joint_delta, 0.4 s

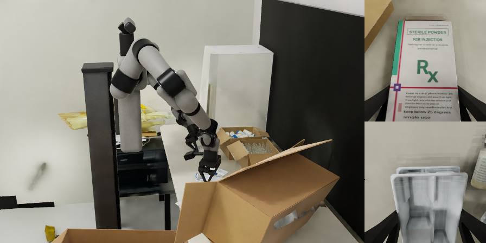R joints -60 62 -95 -102 -40 -13 -43, 293 -229 47, -2 2 -100, 50 87 1, 63. L joints -16 68 -59 -107 25 -2 -18, 341 135 20, 31 -68 -67, -91 -42 1, 70. Camera -59 -1743 866, 15 93 -34, 99 -16 0

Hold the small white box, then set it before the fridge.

R502503495495498502502495 L500500500500500500500497
